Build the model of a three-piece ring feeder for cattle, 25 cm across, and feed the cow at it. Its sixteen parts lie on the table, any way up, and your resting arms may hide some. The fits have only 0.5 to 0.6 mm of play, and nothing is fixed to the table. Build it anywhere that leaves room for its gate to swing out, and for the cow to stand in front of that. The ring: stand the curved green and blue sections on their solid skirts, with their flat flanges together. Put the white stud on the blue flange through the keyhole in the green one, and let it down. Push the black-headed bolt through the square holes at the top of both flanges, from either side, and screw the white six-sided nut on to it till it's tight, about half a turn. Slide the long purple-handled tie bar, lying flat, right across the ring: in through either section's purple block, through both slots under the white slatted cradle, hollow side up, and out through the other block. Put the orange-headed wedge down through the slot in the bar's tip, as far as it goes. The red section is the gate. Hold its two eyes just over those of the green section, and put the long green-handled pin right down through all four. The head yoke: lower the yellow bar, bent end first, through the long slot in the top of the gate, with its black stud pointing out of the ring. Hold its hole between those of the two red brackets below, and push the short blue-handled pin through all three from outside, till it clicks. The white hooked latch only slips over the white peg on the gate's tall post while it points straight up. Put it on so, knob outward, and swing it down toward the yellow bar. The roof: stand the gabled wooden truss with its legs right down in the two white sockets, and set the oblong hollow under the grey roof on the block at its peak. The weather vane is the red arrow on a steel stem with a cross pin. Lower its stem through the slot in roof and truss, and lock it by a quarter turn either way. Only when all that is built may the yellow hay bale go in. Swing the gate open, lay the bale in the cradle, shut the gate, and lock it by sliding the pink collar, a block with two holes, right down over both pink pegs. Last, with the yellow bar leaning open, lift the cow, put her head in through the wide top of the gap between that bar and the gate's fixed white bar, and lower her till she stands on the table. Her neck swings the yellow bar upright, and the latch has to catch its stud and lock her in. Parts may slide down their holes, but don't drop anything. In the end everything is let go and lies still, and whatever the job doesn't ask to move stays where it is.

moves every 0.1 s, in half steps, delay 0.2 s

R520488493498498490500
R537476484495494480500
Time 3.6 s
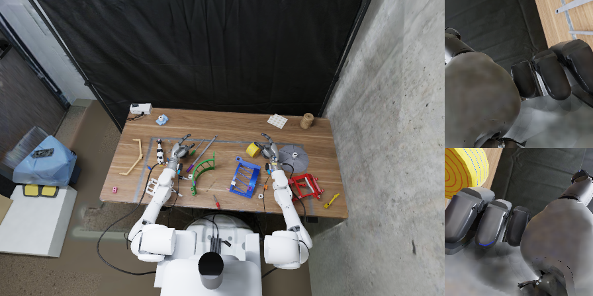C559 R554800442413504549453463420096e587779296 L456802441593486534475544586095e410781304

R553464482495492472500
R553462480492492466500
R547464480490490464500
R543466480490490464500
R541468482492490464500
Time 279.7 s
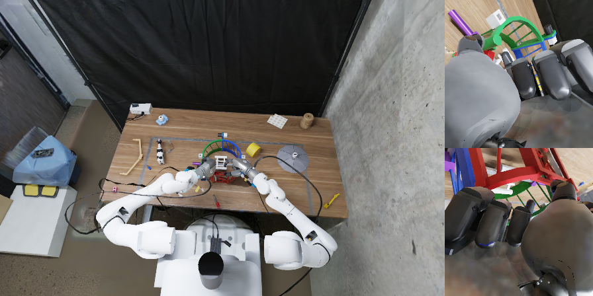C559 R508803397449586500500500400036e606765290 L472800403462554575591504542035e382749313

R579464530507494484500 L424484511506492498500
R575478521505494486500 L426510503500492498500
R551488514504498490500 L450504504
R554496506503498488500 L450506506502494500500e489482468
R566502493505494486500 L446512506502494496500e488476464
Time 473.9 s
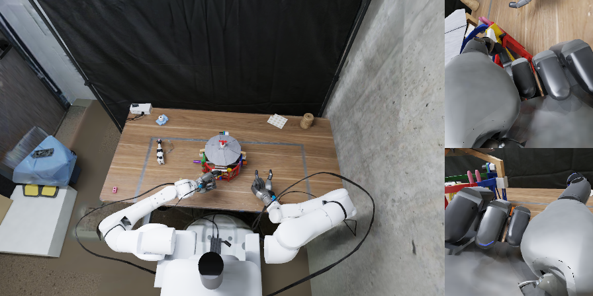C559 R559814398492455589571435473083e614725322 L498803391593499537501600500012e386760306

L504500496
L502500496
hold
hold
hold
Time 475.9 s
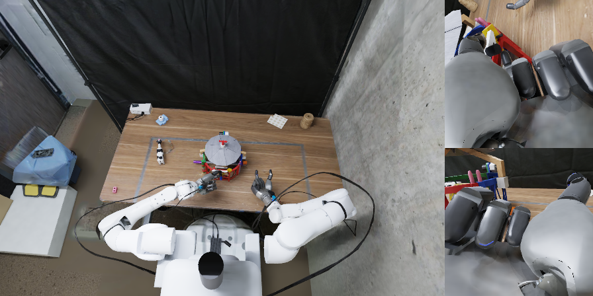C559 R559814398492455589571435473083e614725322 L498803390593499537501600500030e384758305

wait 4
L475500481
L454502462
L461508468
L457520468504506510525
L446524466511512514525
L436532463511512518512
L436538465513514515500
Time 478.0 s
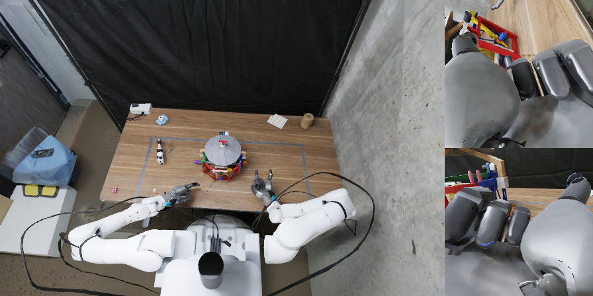C559 R559814398492455589571435473083e614725322 L461815375598485509512594531053e372735287

L460512506509512512500
L472504501511520520500e500500498
L458504504513526525500e500502496
L450502506515524521500
L444504507515524521500
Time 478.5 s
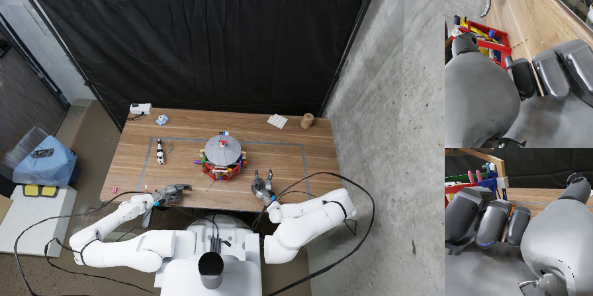C559 R559814398492455589571435473083e614725322 L450818374599496490508591540053e373737285

L442506507515526523500
L442506507515526525500e502506504
L446506506515526525500e502512498
L450498510513522523500
L454500510513522525500
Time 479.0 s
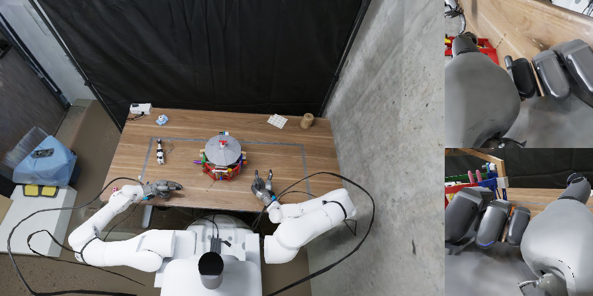C559 R559814398492455589571435473083e614725322 L437820373592520467500586551053e372736288

L454500506513524529500e498492506
L456502504511524530500e500500500
L462498506511520528500
L464498504511522528500
L462502500511524530500e498492504
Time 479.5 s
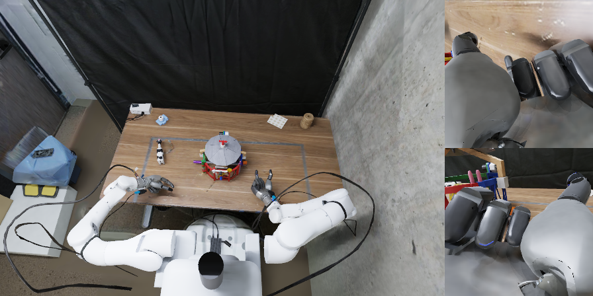C559 R559814398492455589571435473083e614725322 L426821374576545453490579560053e372735289

L460504498509524530500e500504498
L462502502509514520500
L460502502509510516500
L458508496509514522500
L462508496509520528500e501514488
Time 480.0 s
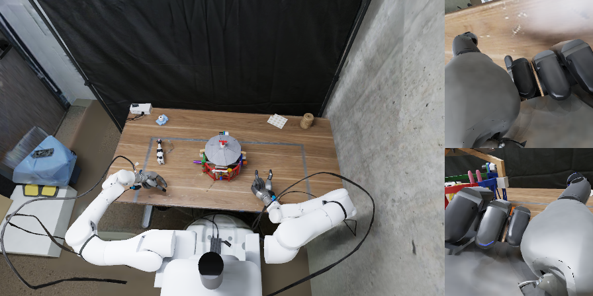C559 R559814398492455589571435473083e614725322 L415822375555565447484570569053e372732289

L468504497509522530500e501520488
L476498503509520526500
L470498503509522528500
L466504496507524530500e502508494
L460508496509522530500e503526478
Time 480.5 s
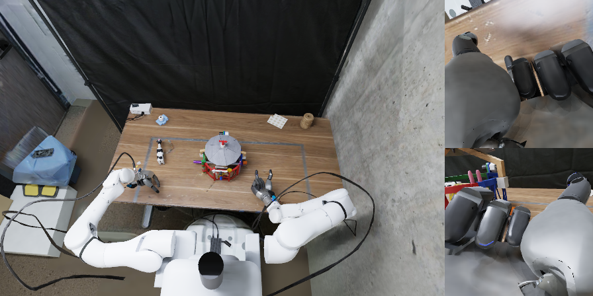C559 R559814398492455589571435473083e614725322 L405824375526580446480559578053e372733287

L460504500513518523500
L452504500515518525500
L448510492513518527500e504522464
L443514489517514525500e508534448
L440514493521508521500
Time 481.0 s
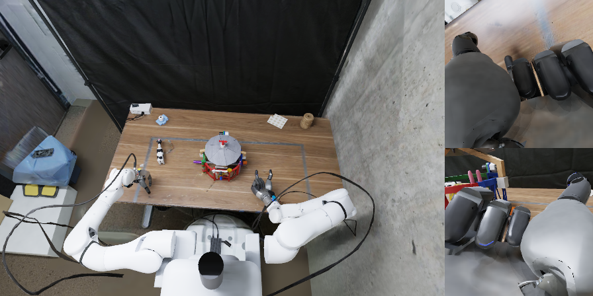C559 R559814398492455589571435473083e614725322 L391825375492588454481544588053e372735282

L458510492515504513500
L455510488515504513500
L442508495519506519500
L454510490513502515500
L454508492515502515500
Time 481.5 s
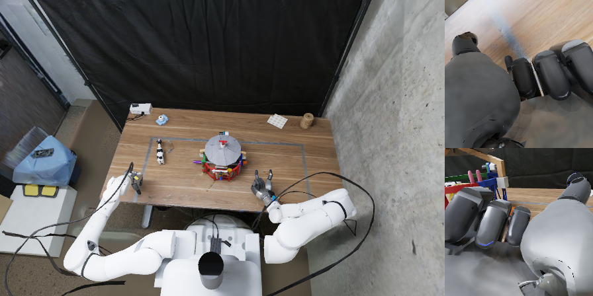C559 R559814398492455589571435473083e614725322 L376827376474592471480524595053e374740271

L440502501521504519500
L450504494515502513500
L450500498511504516500
L442492509513508523500
L452492506509508520500
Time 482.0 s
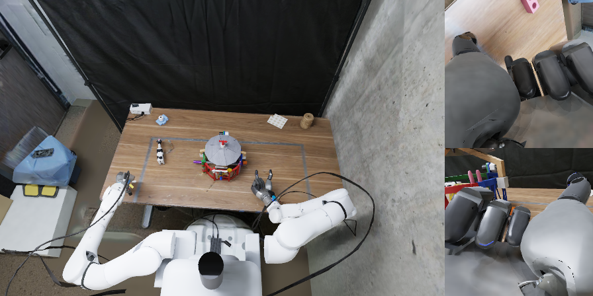C559 R559814398492455589571435473083e614725322 L363827377460590486481507598053e375740264

L462500504503508516500
L462500508501510516500
L466500508501510516500
L478504503501506512500
L486512499498504506500
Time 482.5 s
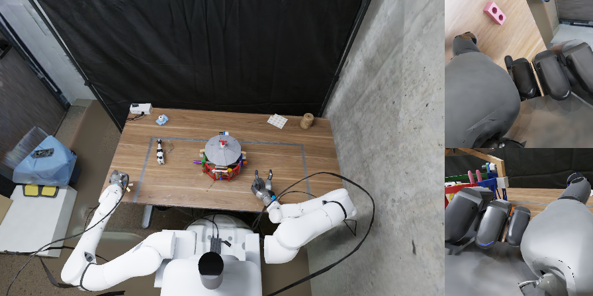C559 R559814398492455589571435473083e614725322 L352824380444583495488499599053e375739263

L488516497
L488516497498504502500
L492514498
L492514498496504502500
L492514500
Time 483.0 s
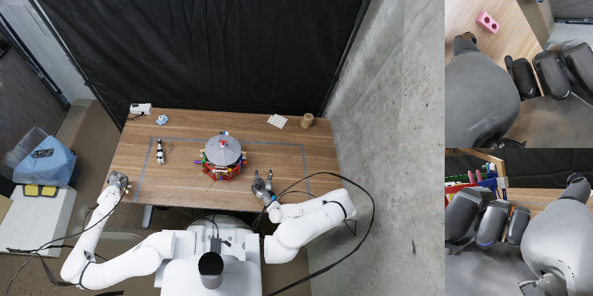C559 R559814398492455589571435473083e614725322 L349827380442581496491498600053e374739265

L492512500498502504500e502508504
L498508500
L502506498
L502504498
L502504498
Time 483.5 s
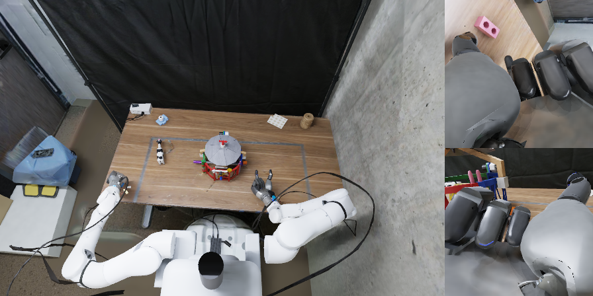C559 R559814398492455589571435473083e614725322 L347828380440580496492499600053e374739266

L502504498
L502504496
L500502496
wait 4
L488514501500504500500
L478530501
L474534499498504500490
L478528501498504500490
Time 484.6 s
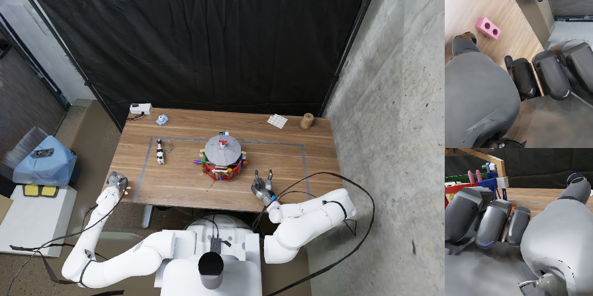C559 R559814398492455589571435473083e614725322 L345832379440580496493500600053e374740266

L482518505500504500495
L488516505
L490514504
L490512502
L492508504
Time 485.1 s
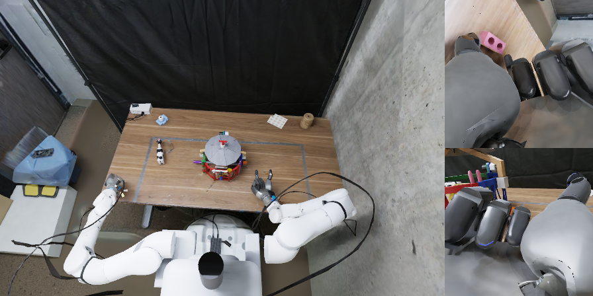C559 R559814398492455589571435473083e614725322 L341837379440580497496500600046e374741269

L494508504
L494510504
L494508504
L496504504500500500460
L500500506500502500460
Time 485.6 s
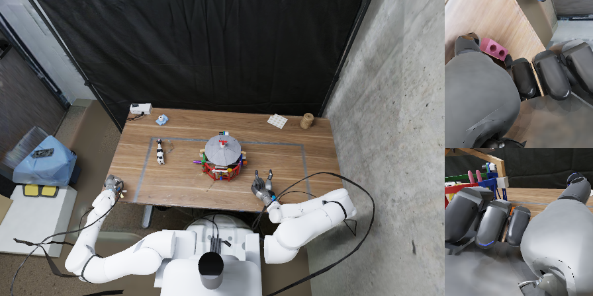C559 R559814398492455589571435473083e614725322 L339840379440580497495501600046e374742271

L502498504500502500472
L502498504500500500472
L500498504500500500472
L502498504
hold
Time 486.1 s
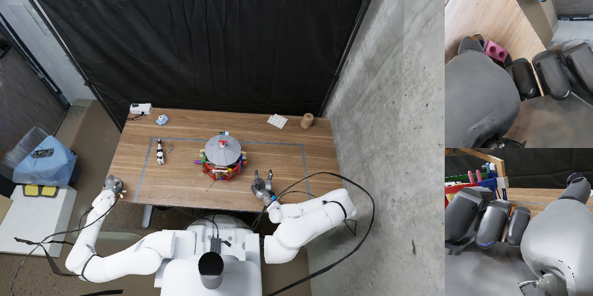C559 R559814398492455589571435473083e614725322 L339840379440580497495501600031e374741271

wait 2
L500468502502504500490
L500436502502506500490
L516410505500508502490
L536404506500510502490
L565410513500510500490
